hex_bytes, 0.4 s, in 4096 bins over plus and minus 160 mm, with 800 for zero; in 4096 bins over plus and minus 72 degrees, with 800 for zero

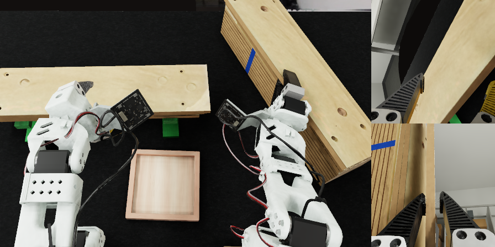R 173 423 284, 21 14 97, 21 -97 10, 8. L -123 422 238, -2 51 86, 41 79 -46, 57. Camera 573, 3 90 43, 100 -3 0

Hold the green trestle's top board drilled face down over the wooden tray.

7F48078037F6802800FFF8017F88017E77EF80D794
